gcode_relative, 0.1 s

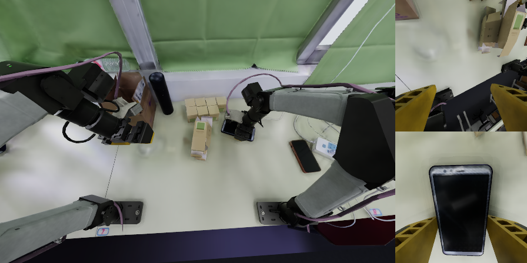R 342 -192 16, 5 16 -99, 94 -34 0, 77. L 209 196 193, -5 -39 -92, -11 -91 39, 93. Camera 56 5 565, 45 1 -89, 0 -100 -1

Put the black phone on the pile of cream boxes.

T1 G91 G1 X1.4 Y-4.6 Z12.2 A0.0 B0.0 C0.5 S71.0
T2 G91 G1 X-0.6 Y-0.3 Z-0.3 A0.1 B0.1 C-0.3 S94.0
